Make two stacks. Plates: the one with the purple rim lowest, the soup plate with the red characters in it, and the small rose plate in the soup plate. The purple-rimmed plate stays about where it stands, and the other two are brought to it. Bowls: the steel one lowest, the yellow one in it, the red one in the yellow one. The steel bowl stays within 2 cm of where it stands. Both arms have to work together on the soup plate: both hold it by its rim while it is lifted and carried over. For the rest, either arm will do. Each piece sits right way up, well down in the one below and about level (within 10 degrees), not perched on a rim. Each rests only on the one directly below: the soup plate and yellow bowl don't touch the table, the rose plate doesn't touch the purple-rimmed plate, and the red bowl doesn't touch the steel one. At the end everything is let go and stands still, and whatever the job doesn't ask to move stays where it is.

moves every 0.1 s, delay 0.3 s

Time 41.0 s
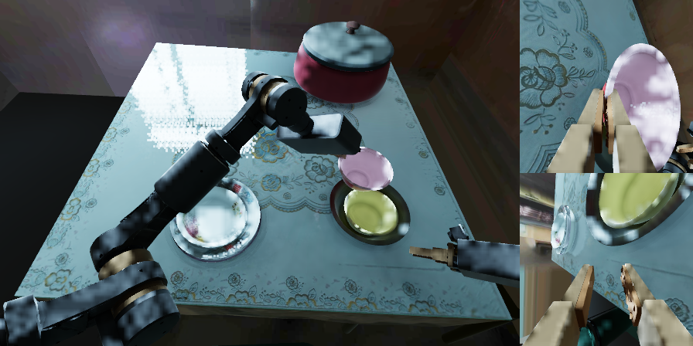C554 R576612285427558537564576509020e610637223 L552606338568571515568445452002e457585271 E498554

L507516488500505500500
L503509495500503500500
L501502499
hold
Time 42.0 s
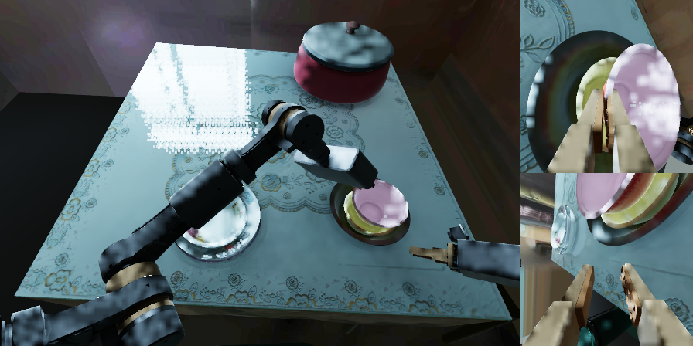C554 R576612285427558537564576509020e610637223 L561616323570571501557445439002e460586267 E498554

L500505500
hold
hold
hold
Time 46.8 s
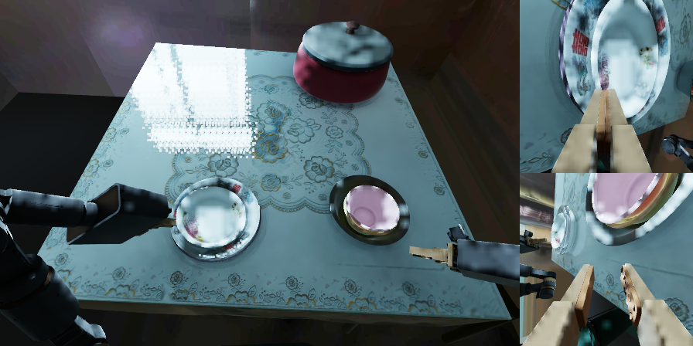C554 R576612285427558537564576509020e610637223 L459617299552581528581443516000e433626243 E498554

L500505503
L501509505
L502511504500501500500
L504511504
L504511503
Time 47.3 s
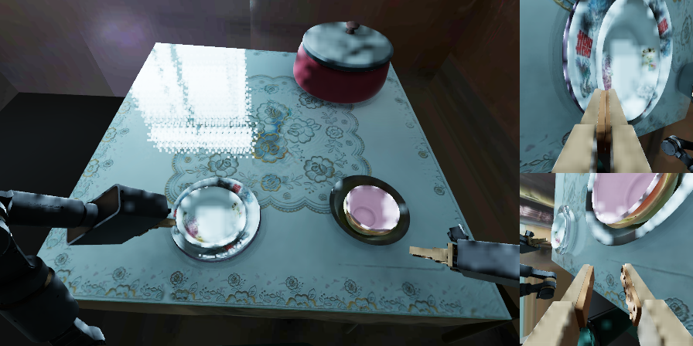C554 R576612285427558537564576509020e610637223 L459618300552581529580443517000e433627242 E498554

L504510501
L502505500
hold
hold
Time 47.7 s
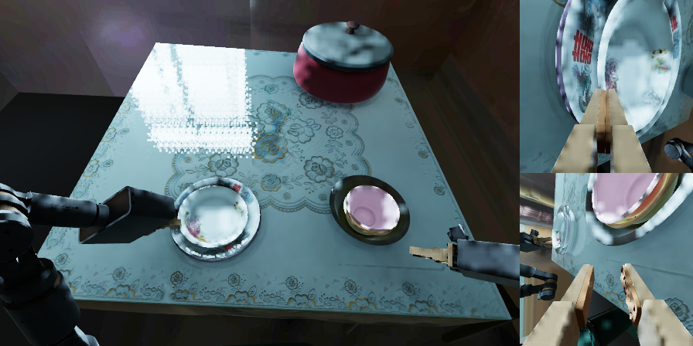C554 R576612285427558537564576509020e610637223 L461622302552581528580442516000e431628240 E498554

hold
L496494498500500500516
L493488497500500500516
L487482499500500499512
L481478500
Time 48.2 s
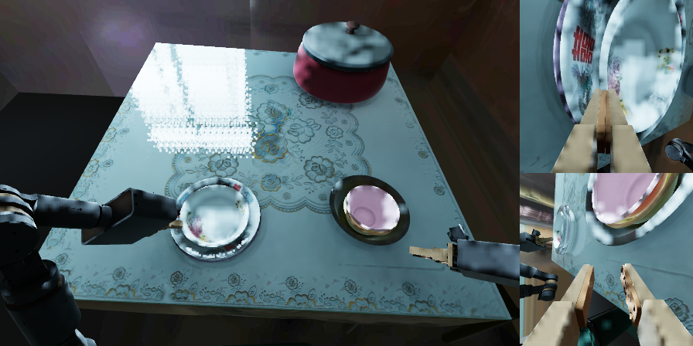C554 R576612285427558537564576509020e610637223 L461623301552581528581443516002e431628239 E498554

L478479504
L476482507
L480487506
L486490505
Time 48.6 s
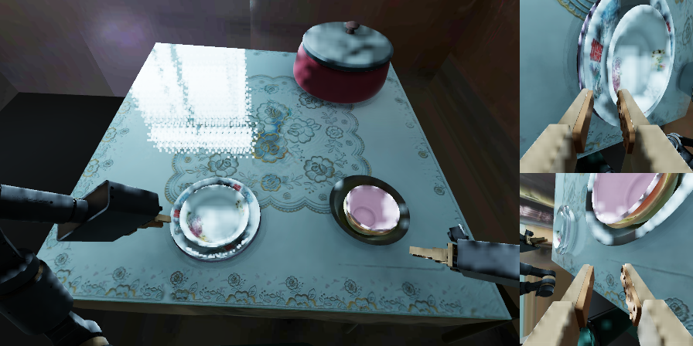C554 R576612285427558537564576509020e610637223 L454616301552581527580443516016e431625246 E498554

L493495503
L499498501
hold
hold
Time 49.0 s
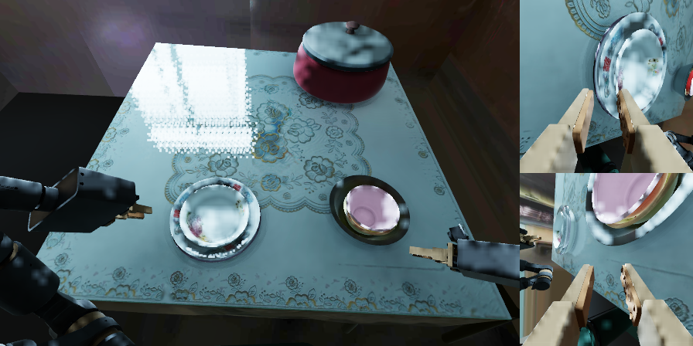C554 R576612285427558537564576509020e610637223 L447611303553581527580442516016e430621253 E498554

hold
hold
hold
hold
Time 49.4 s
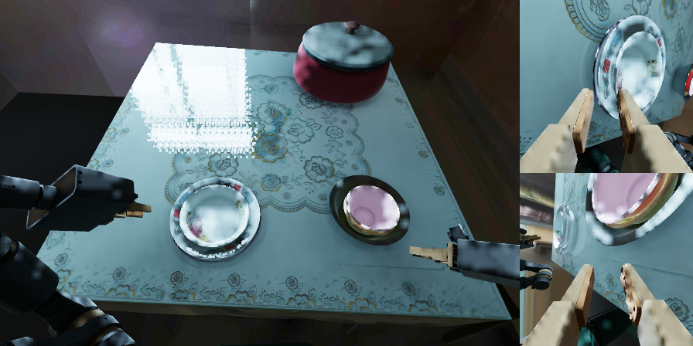C554 R576612285427558537564576509020e610637223 L447610303553580528580442516016e430621254 E498554

hold
hold
hold
hold
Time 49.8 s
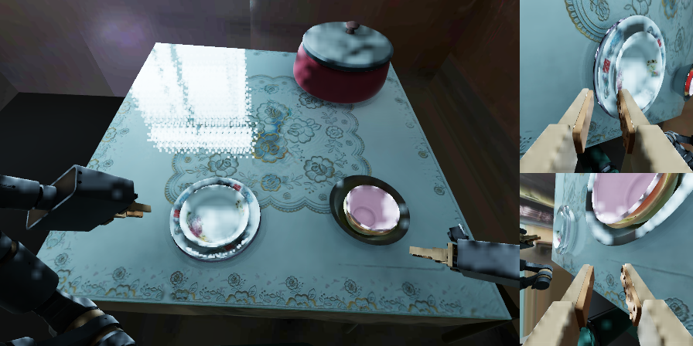C554 R576612285427558537564576509020e610637223 L447610303553580528580442516016e430621254 E498554

hold
hold
hold
hold
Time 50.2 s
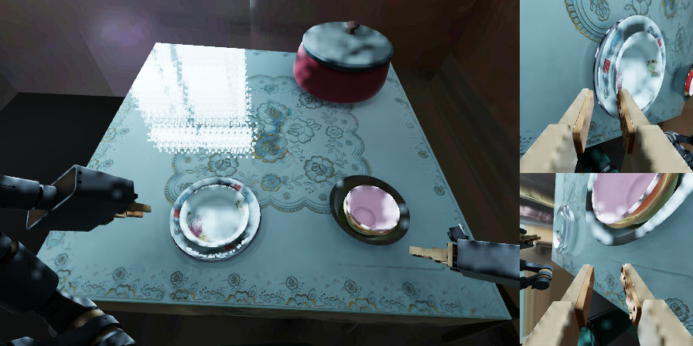C554 R576612285427558537564576509020e610637223 L447610303553580528580442516016e430621254 E498554

done
